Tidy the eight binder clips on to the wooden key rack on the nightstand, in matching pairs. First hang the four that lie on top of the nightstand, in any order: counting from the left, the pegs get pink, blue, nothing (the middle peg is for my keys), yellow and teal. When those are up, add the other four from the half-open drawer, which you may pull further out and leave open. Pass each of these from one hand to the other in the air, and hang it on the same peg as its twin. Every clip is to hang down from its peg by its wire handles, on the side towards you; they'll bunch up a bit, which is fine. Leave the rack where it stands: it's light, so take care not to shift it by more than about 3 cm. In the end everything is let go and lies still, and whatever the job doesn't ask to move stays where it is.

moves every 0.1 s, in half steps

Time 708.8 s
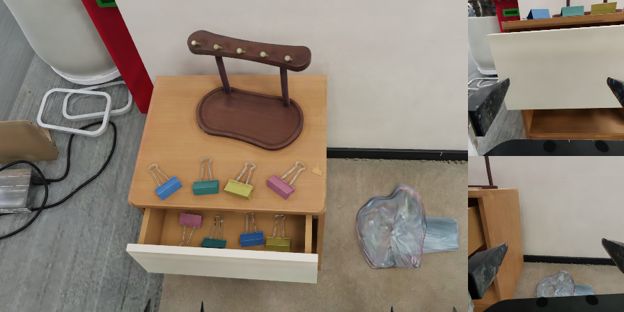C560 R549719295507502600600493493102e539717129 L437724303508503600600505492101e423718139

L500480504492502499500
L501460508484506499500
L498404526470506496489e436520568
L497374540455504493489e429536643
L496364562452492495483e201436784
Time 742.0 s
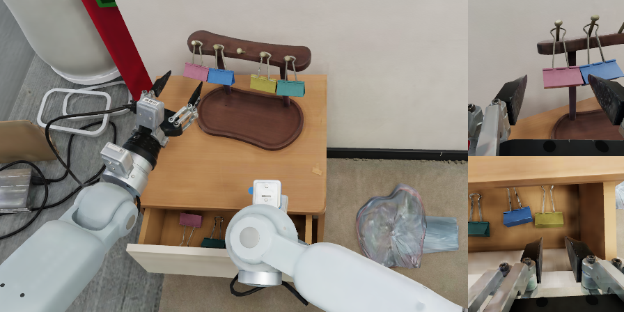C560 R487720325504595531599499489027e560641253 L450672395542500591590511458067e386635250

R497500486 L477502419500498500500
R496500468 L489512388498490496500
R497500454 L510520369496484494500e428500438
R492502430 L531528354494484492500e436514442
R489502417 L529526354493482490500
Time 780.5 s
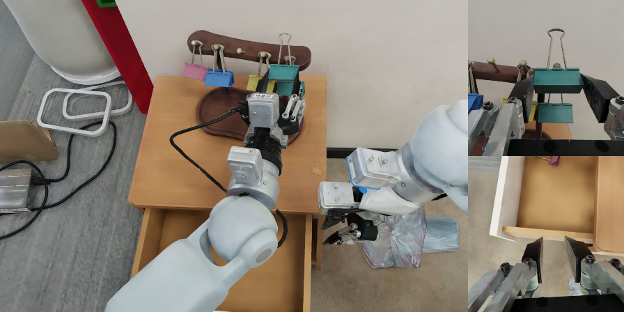C560 R507688315452588499497500600025e583609237 L497658381525504597597491475050e407671253

hold
R500496502
R498496502
R498496502
R498496502
R498496502
hold
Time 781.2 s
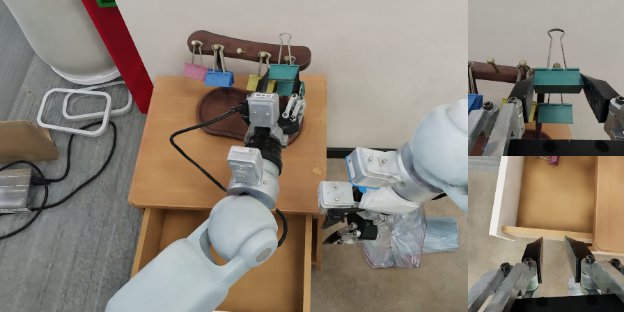C560 R507687315453588499497499600025e582608237 L497658381525504597596491475050e408671253

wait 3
L500508502498502498490
L502516506496504498490
L501524514
L501528520
L502534506
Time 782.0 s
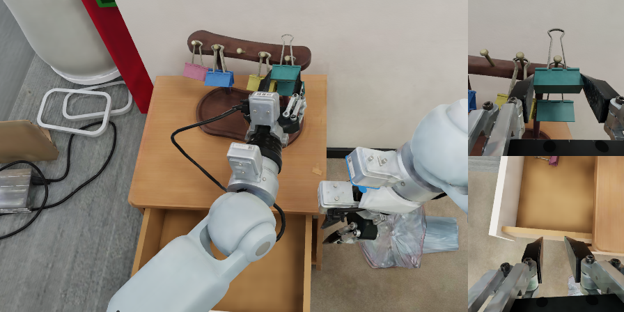C560 R507687315453588500497499600025e582608237 L497661383527505596596489474050e409672253

L499538492
L497534480
L496530476
L499520480
L499516486
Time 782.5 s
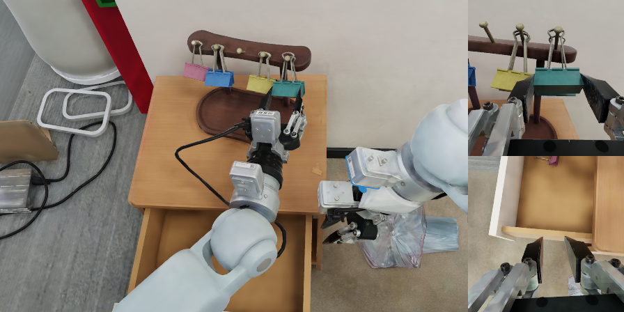C560 R507687315453588500497499600025e582608237 L497669379527506596596489474050e407675251

L499506492
L500502496
hold
hold
hold
L498500500500500500519
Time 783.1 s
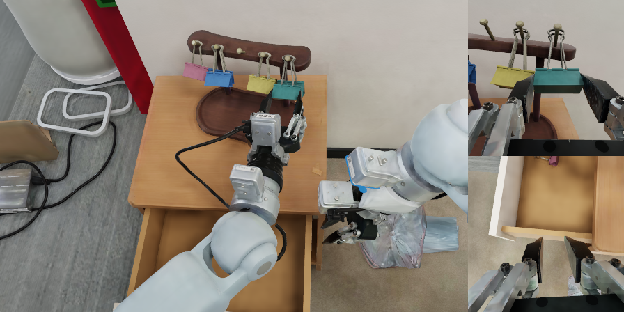C560 R507687315453588500497499600025e582608237 L497669379527505596596489474050e406676251

L498500500500500500519
L497500488500500500515
L494500476500500500505
L485506447498500500500
L475508421494500500500
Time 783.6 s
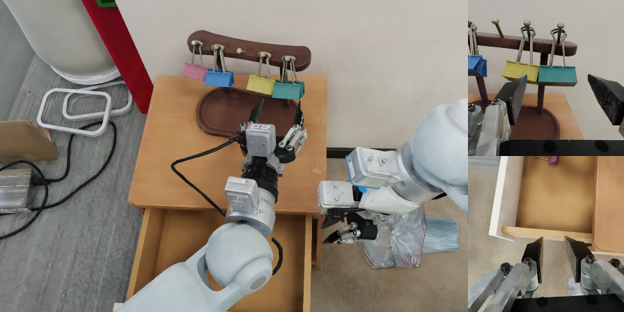C560 R507687315453588500497499600025e582608237 L495669374526506596596490475067e402677249

L452526411480502507500
L432538410471504512500
L413542417467502514492e421500451
L415546417463502514492e429494454
L413546417461500515494
